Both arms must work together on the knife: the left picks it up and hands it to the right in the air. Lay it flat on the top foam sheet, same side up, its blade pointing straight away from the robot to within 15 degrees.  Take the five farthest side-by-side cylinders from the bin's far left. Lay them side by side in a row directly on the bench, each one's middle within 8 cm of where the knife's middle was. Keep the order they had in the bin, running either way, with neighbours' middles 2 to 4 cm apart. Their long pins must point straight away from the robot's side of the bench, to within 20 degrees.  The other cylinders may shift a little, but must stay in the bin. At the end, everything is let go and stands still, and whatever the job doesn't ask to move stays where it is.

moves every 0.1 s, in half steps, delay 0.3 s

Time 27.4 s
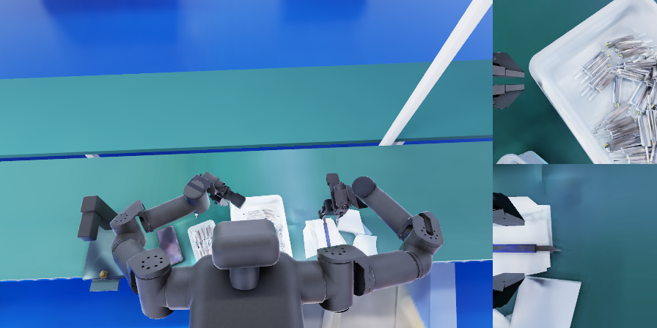C559 R584804361499600500600501503058e620715302 L473800379513599510452515413009e400738322

L589536469497434497500
L557560477490438500500
L520574491480452502500
L509576495473468499500e567536472
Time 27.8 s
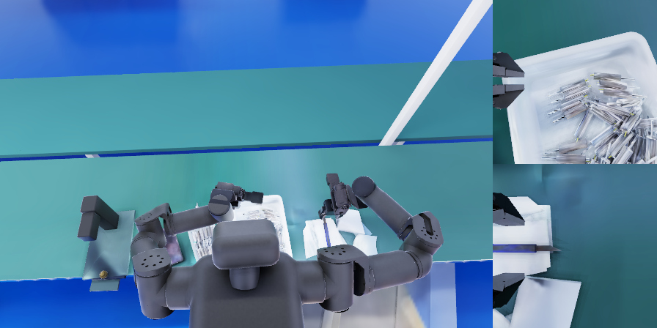C559 R584804361499600500600501503058e620715302 L490802374509598517494518402009e418747324

L497558503478482498500e540528473
L498544499484492497500
L499520502494498498500
L497506503
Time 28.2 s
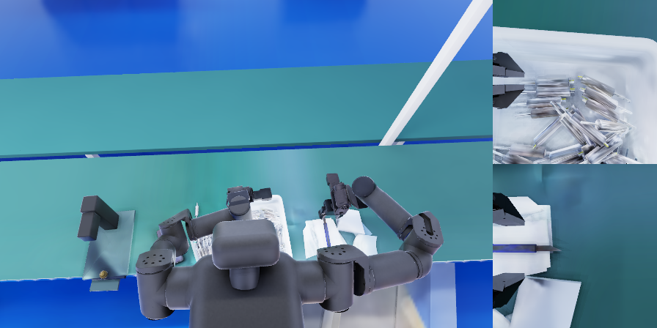C559 R584804361499600500600501503058e620715302 L493816373506600504519503402009e433753322

hold
hold
hold
hold
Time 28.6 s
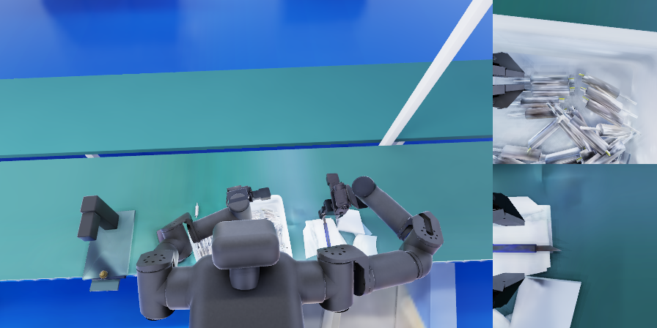C559 R584804361499600500600501503058e620715302 L492819372507600501519499402009e435755320

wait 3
L500512503500498503500
L499524504500494503500
L501522498
L501518496
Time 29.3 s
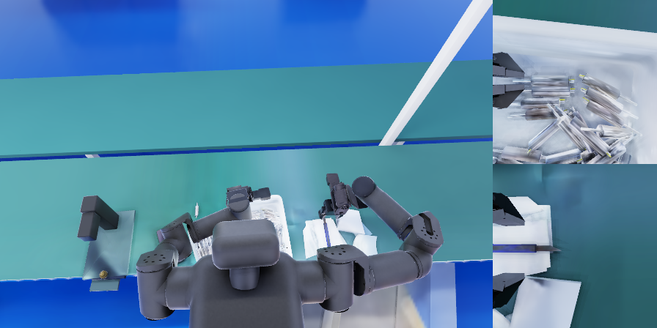C559 R584804361499600500600501503058e620715302 L492819373507600502520500402009e435755320

L503510497
L501506498
L503502500498502499491
L503500500498502499491
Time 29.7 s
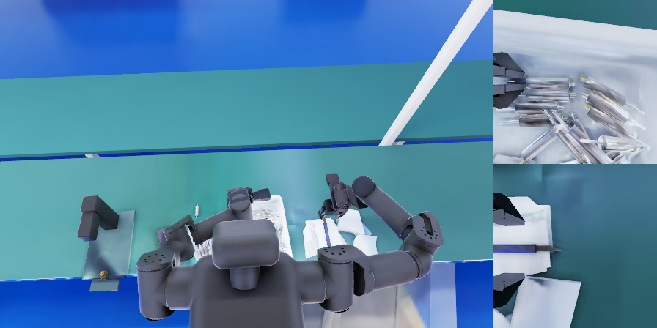C559 R584804361499600500600501503058e620715302 L492823373506600502522500402009e437756319

hold
hold
hold
hold
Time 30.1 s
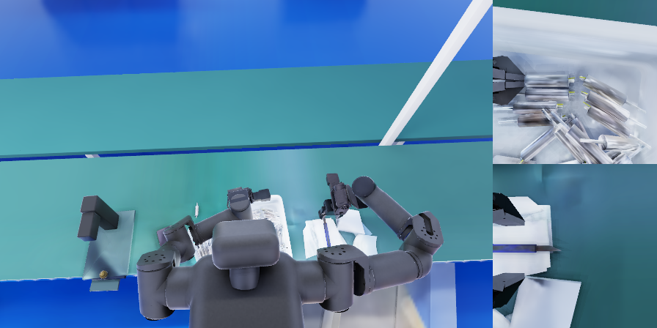C559 R584804361499600500600501503058e620715302 L492823373506600501521500402003e437756319

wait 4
L499480504504500501498
L497460510512500502498
L497426510522514502498
L496404505526526503498
L477408510523550503498
L457424514517568501498
